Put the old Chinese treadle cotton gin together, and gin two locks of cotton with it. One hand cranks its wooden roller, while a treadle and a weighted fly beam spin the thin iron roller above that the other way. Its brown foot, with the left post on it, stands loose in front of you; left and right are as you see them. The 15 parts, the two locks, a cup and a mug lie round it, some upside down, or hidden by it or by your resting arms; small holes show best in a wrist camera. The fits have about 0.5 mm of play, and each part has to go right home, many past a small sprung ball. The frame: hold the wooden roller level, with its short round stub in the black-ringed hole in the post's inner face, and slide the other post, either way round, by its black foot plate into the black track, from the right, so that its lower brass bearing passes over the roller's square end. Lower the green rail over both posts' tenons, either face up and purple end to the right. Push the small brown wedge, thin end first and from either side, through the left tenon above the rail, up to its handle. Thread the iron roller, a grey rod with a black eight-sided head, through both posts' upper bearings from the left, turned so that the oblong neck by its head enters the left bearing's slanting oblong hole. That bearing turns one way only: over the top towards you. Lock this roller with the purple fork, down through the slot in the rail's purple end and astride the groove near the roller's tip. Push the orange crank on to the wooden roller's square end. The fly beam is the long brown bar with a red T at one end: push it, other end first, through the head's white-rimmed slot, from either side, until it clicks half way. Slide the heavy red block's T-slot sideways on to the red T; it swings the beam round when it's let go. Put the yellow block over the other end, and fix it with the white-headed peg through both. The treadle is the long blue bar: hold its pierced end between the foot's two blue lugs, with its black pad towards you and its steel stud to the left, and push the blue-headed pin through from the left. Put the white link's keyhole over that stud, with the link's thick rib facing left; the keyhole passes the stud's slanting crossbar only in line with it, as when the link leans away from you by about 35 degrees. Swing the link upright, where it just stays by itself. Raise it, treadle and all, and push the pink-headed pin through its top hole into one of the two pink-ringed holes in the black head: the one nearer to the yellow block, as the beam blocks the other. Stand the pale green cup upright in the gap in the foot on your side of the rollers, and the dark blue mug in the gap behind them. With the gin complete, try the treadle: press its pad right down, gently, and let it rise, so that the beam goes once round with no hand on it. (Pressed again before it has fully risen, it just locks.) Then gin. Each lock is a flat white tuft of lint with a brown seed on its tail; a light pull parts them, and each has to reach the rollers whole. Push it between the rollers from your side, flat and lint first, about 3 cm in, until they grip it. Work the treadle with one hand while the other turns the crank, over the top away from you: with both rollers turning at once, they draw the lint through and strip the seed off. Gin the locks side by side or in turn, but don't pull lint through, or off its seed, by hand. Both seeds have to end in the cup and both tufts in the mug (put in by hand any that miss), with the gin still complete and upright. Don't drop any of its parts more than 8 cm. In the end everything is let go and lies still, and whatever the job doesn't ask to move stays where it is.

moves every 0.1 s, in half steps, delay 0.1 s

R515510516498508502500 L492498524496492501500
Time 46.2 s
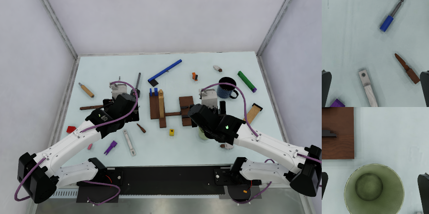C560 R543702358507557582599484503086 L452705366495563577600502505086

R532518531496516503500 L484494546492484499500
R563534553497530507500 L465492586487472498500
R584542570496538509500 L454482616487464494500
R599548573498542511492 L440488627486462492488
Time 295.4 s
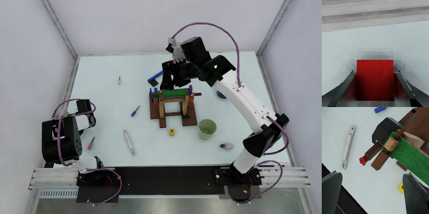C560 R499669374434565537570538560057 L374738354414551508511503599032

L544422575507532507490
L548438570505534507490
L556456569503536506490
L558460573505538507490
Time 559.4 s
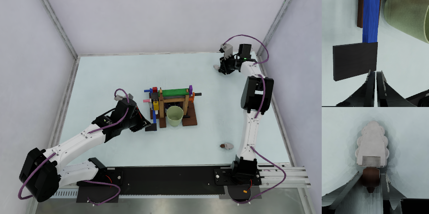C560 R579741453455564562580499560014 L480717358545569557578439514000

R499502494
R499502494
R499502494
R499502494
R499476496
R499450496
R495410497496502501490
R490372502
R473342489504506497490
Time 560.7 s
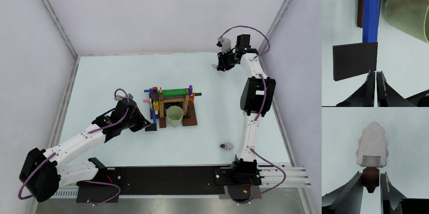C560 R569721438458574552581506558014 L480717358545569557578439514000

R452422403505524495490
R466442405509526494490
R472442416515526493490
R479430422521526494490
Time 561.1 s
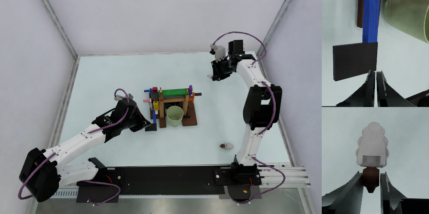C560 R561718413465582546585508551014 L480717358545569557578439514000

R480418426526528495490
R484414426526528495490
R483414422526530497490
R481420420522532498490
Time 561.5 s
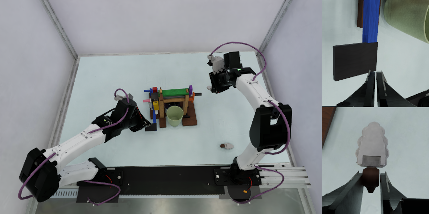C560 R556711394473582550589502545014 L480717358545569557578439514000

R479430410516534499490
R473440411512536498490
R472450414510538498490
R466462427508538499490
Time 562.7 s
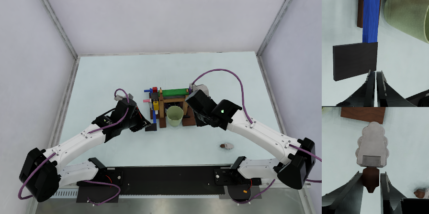C560 R532704351493580560597492523014 L480717358545569557578439514000

R393486516545532522490
R402480545543528525490
R409470570542526529490
R430460592536522530490
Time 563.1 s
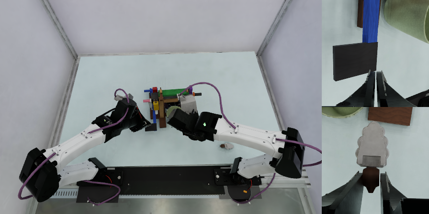C560 R522707348496574568598489518014 L480717358545569557578439514000

R442452604534518528490
R454448600529514525490
R462446592526510522490
R463446572524506520490
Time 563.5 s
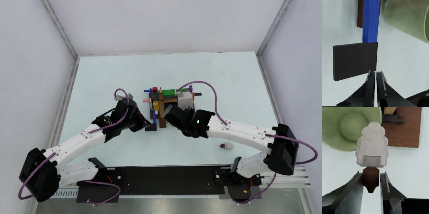C560 R518708357497569573599492512014 L480717358545569557578439514000

R464446558522506518490
R464448547520506519490
R465452543519506517490
R467452543517506517490
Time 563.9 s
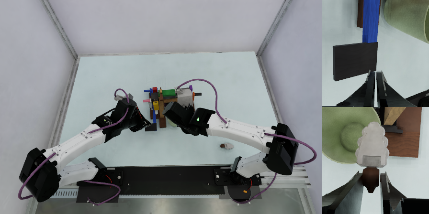C560 R518708359496567574599493512014 L480717358545569557578439514000

R467452543517506517490
R471454540517506517490
R480464532515506514490
R487478519510504508490
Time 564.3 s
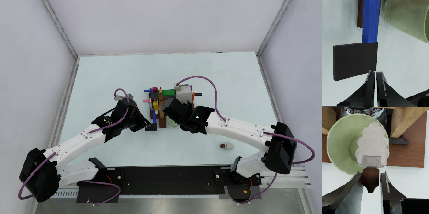C560 R514703363493563578599498510014 L480717358545569557578439514000

R494490509505502505490
hold
hold
R502504498
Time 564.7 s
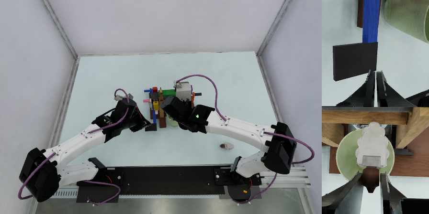C560 R513701365493560580600500509014 L480717358545569557578439514000

R504506497
R504506497
R503504495
R503504495
R503506495
R501504496
R501504496
R503504504
R502504512
R502504520
R498502523
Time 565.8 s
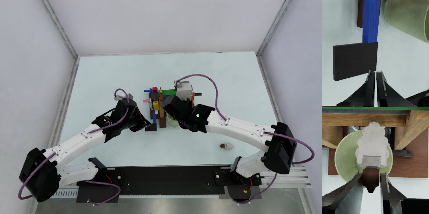C560 R514701366494560580600500508014 L480717358545569557578439514000

R490502524
R486502525
R482500526
R482498524498494502490
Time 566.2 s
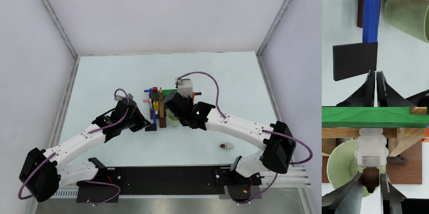C560 R515701370496560580600498507014 L480717358545569557578439514000

R481498520498494502490
R481496518498494502490
R481496518499494504490
R481496518497494505490
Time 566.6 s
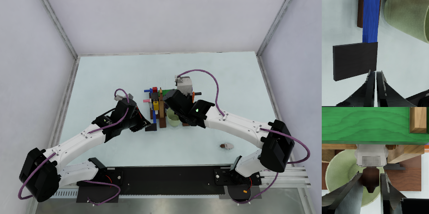C560 R515702372496559580600497507014 L480717358545569557578439514000

R482496513497494505490
R482496512499496504490
R483496507499496504490
R483496507499496504490
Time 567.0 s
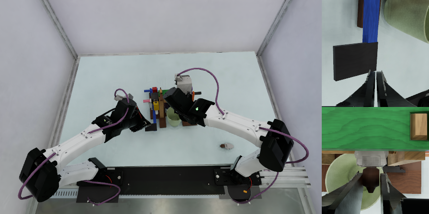C560 R515702373495560580600498508014 L480717358545569557578439514000

R483496507499496504490
R483496507499496504490
R485496505
R486496503
R488496502
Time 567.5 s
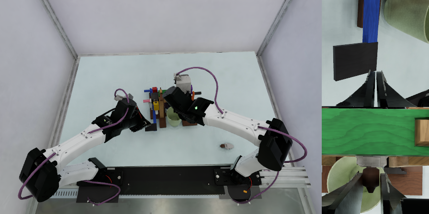C560 R514702374495560580600498509014 L480717358545569557578439514000

R490496502
R492496501
R494496499
R496496499
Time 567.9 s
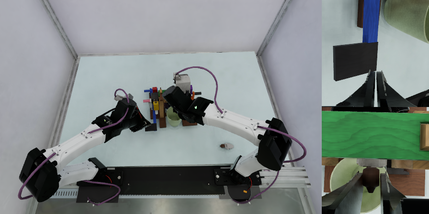C560 R513702374493561579600499509014 L480717358545569557578439514000

R498496500
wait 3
R500498500
R500500498 L498500500
R500500498500500500514
R502500498500500500510
R502502498500500500509
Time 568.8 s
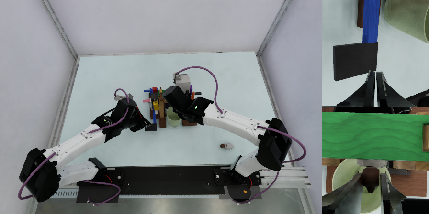C560 R513701374492560579600500510024 L480717358545569557578439514000

R506504497
R507506495
R509508494497500494500
R509488484497500494500 L514490487503508504500
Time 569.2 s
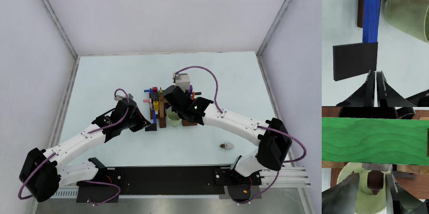C560 R512701375491560580599501510024 L480717358545569557578439514000

R509468472 L528482476505516505500
R511448463 L549470458512528508500
R513434459 L564458451518536509500
R538432464497504494500 L569452453526540509500
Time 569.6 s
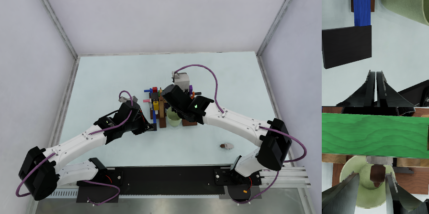C560 R511697372491561579599500512024 L485717352549570552580440506000

R562432472492506491500 L567456455528540511500
R604452493485508484508 L561470456530540511514
R638470509478508480508 L561478458530540511509
R658496519471504477515 L562482462532540508518
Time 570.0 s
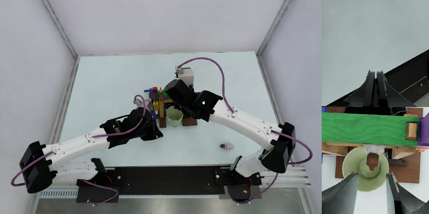C560 R520686371494563577600500509031 L497714339559568544580445477011

R655508514467496478509 L569480465533540504508
R642512506468488483516 L576476470536540499519
R633510502469484487510 L580474471538542497512
R634506499472482493516 L584476472538542495520
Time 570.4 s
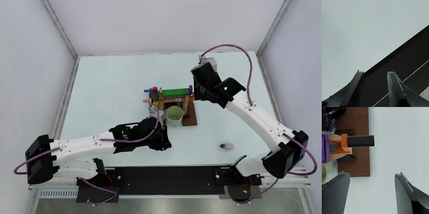C560 R544687377502573568600493504049 L506716330564568536575453453029

R635502495475478497510 L587476476537542493512
R633494494480476502508 L591478477537542491520
R628484490485474505500 L594478479539544489512
R622476490493472507500 L600478481538544487516
